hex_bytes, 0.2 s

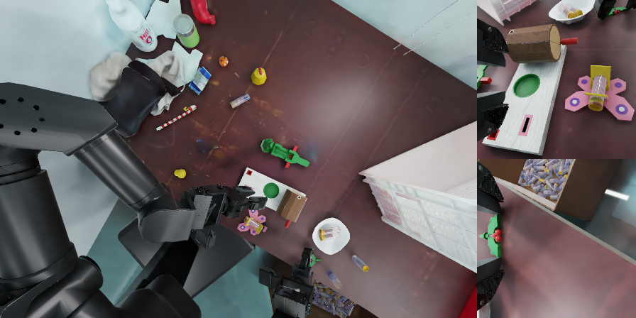R 272 771 -430, 51 86 -1, 2 0 100, 55. L 57 669 -156, 64 77 -6, -71 62 34, 31. Camera 778, 0 100 -5, 100 0 0

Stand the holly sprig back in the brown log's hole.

7C080579380080080067E8008008008008008009B7
